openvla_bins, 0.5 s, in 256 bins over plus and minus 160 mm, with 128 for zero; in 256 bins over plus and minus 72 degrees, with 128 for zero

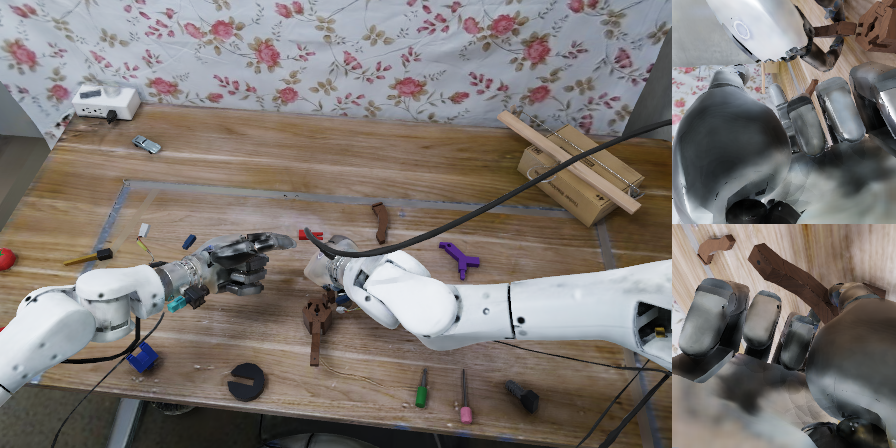R -1 130 932, 0 61 79, 47 70 -53, 12, tips 34 -148 240, 32 -169 240, 29 -143 144, 51 -138 138, 63 -148 117. L -75 34 855, 100 -3 -7, 7 3 100, 29, tips -43 150 229, -42 188 229, -14 157 133, 6 159 130, 23 168 117. Camera 891, 0 -60 -80

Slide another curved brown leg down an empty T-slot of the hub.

128 130 130 128 128 128 0 128 128 128 128 128 128 128 128 128 128 128 128 128 128 128 128 128 128 128 128 128 86 128 128 128 128 128 128 128 128 128 128 128 128 128 128 128
